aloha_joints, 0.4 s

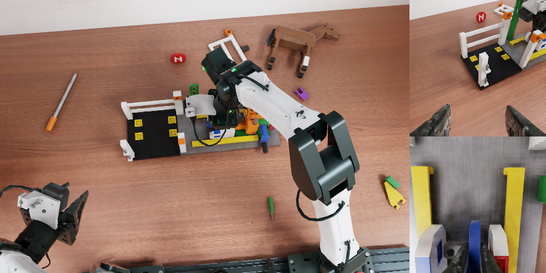R joints 27 130 102 -56 -13 -63, 391 -2 56, -1 24 -97, 100 3 0, 7. L joints 66 61 44 -79 64 97, 190 308 218, 80 -40 -45, -44 -90 1, 40. Camera 49 61 910, 33 -4 -94, -8 -100 1
[1.160, 1.060, 0.770, -1.386, 1.109, 1.690, 0.41, 0.471, 2.261, 1.785, -0.977, -0.226, -1.107, 0.08]

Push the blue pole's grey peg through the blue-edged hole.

[1.160, 1.060, 0.770, -1.386, 1.109, 1.690, 0.41, 0.482, 2.216, 1.711, -0.956, -0.231, -1.106, 0.00]
